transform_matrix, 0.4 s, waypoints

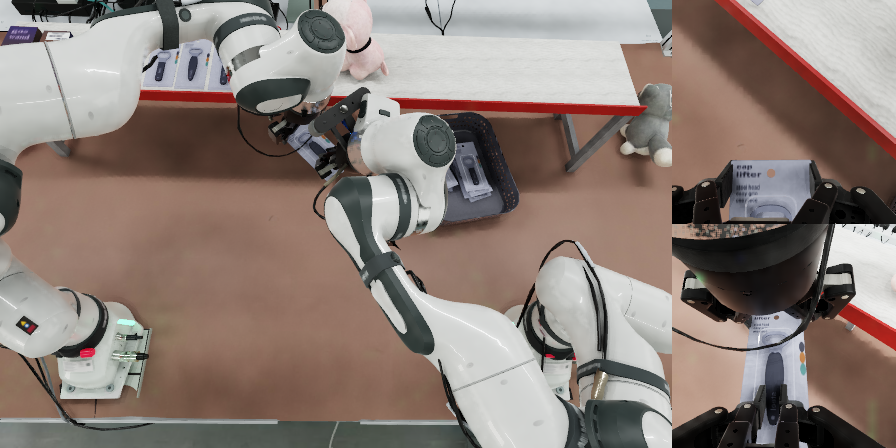R 307 -21 337, 45 41 -79, 67 -74 0, 17. L 385 50 315, 22 18 -96, 67 -75 2, 69. Camera -165 -25 1075, 40 -2 -92, 0 -100 2
right matrix: 0.585 0.674 0.451 0.307 0.535 -0.739 0.410 -0.021 0.609 0.002 -0.793 0.337; gripper: 0.017
left matrix: 0.712 0.666 0.225 0.385 0.642 -0.746 0.178 0.050 0.286 0.018 -0.958 0.315; gripper: 0.069

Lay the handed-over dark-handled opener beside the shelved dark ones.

right gripper: 0.040
left matrix: 0.712 0.666 0.225 0.386 0.639 -0.746 0.186 0.050 0.292 0.011 -0.956 0.318; gripper: 0.029
